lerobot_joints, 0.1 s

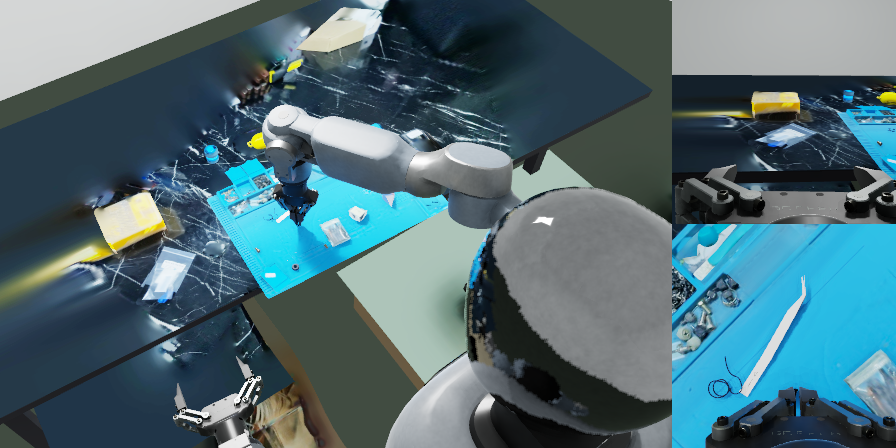R joints 13 81 -46 36 155 -16 81, 657 -122 13, 3 -3 -100, -75 -67 0, 5. L joints 98 -82 -35 -129 -9 15 6, 418 207 113, 95 -14 -28, -14 -99 2, 103. Camera -57 269 1128, 48 -33 -81, -56 -83 0
{"right_j1.pos": 12.5, "right_j2.pos": 81.0, "right_j3.pos": -45.5, "right_j4.pos": 35.8, "right_j5.pos": 154.6, "right_j6.pos": -15.8, "right_j7.pos": 80.6, "right_grip.pos": 5, "left_j1.pos": 98.3, "left_j2.pos": -81.9, "left_j3.pos": -34.5, "left_j4.pos": -128.7, "left_j5.pos": -9.4, "left_j6.pos": 15.4, "left_j7.pos": 6.0, "left_grip.pos": 100}

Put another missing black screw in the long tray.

{"right_j1.pos": 12.5, "right_j2.pos": 81.0, "right_j3.pos": -45.5, "right_j4.pos": 35.6, "right_j5.pos": 154.6, "right_j6.pos": -15.9, "right_j7.pos": 80.7, "right_grip.pos": 1, "left_j1.pos": 98.3, "left_j2.pos": -81.9, "left_j3.pos": -34.5, "left_j4.pos": -128.7, "left_j5.pos": -9.4, "left_j6.pos": 15.4, "left_j7.pos": 6.0, "left_grip.pos": 100}
